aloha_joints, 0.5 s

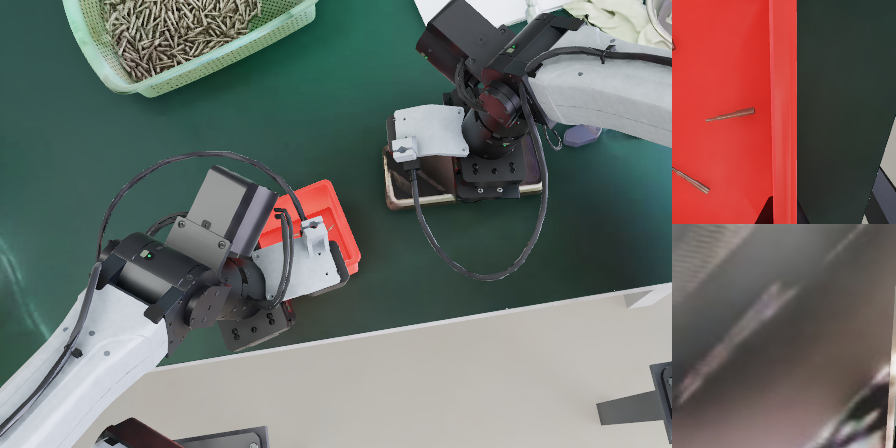R joints 37 111 71 -42 -11 -49, 284 -58 21, 1 24 -97, 100 -6 -1, 73. L joints -37 70 40 -48 5 41, 169 165 60, 11 -19 -97, -97 -22 -7, 3. Camera -3 20 839, 29 9 -95, -14 -98 -13
[-0.637, 1.223, 0.698, -0.840, 0.089, 0.711, 0.03, 0.641, 1.935, 1.248, -0.733, -0.194, -0.852, 0.75]

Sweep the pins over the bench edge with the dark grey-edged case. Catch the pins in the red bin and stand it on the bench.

[-0.633, 1.222, 0.698, -0.840, 0.119, 0.728, 0.00, 0.641, 1.935, 1.248, -0.733, -0.193, -0.852, 0.60]
